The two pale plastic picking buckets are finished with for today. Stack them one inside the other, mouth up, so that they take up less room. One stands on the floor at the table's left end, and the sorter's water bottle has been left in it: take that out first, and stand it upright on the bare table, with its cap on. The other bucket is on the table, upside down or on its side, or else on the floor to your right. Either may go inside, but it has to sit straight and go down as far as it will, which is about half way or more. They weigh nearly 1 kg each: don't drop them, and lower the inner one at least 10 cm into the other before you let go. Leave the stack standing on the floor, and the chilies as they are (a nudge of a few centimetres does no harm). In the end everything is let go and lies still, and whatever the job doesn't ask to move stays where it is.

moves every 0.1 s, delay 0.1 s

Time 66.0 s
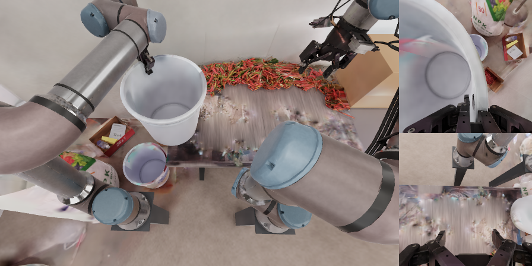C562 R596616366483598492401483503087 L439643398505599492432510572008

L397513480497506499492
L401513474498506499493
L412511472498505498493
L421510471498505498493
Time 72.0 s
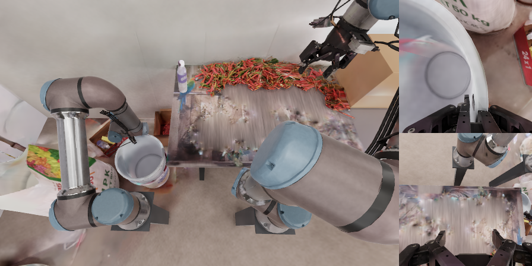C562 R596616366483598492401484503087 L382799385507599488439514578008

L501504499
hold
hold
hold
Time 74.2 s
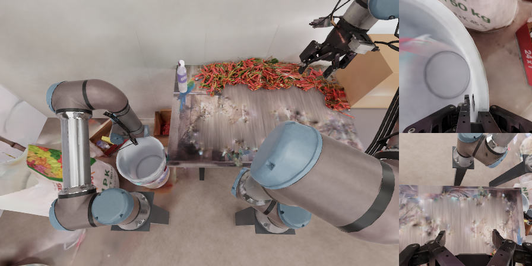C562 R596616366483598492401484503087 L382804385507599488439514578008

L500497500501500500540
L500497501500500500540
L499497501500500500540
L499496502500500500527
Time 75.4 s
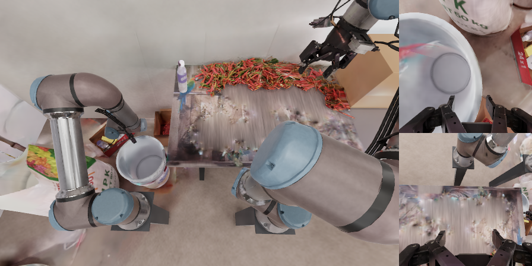C562 R596616366483598492401484503087 L382783386507599488439514578061

L492413510
L492413512
L492418512
L492424511
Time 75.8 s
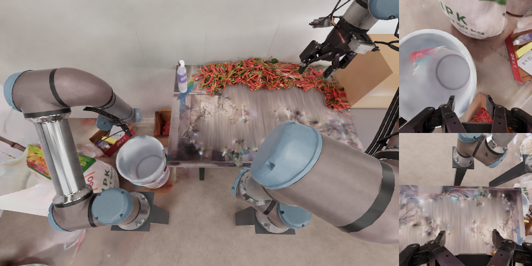C562 R596616366483598492401484503087 L381765388507599488439514578061

L493435510
L493445509
L495462506
L496476504
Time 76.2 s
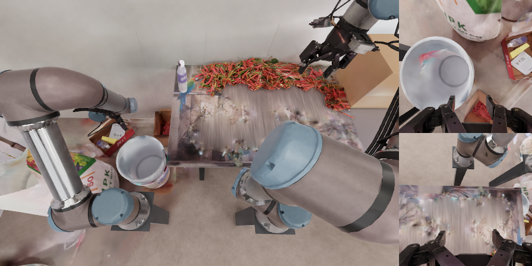C562 R596616366483598492401484503087 L379747391508599488439514578061

L497486502
L498493501
L498497500
hold
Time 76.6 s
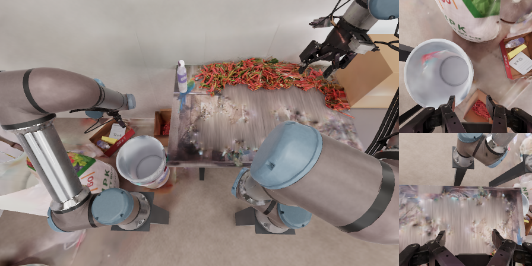C562 R596616366483598492401484503087 L379743391507599488439514578061

hold
L500503500
L501503500
L501503500
L501503499
L501502499
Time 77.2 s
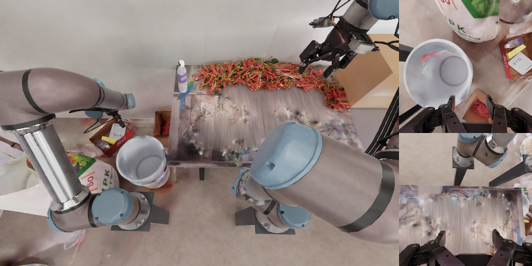C562 R596616366483598492401484503087 L378743392507599488439514578061

hold
hold
hold
hold
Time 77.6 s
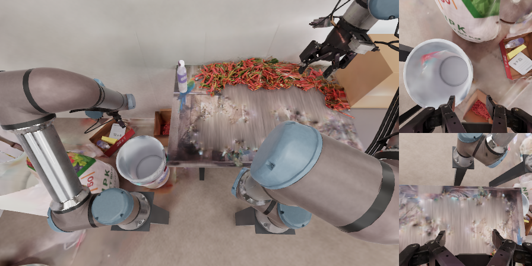C562 R596616366483598492401484503087 L378744391507599488439514578061

hold
hold
hold
hold
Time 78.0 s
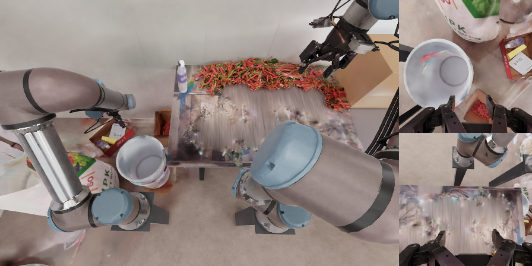C562 R596616366483598492401484503087 L378744391507599488439514578061

hold
hold
hold
hold
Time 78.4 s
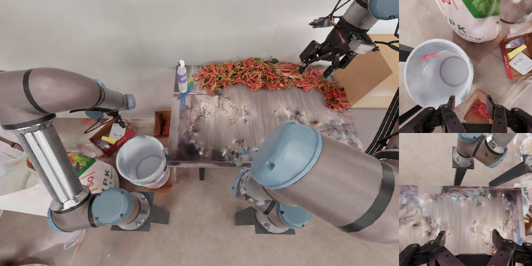C562 R596616366483598492401484503087 L378744391507599488439514578061

hold
hold
hold
hold
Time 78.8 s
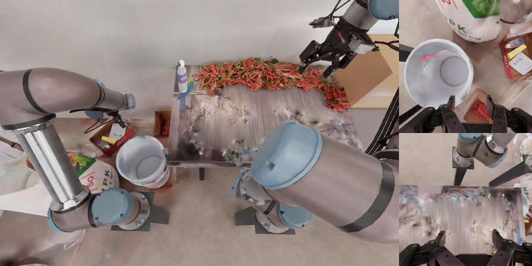C562 R596616366483598492401484503087 L378744391507599488439514578061

done
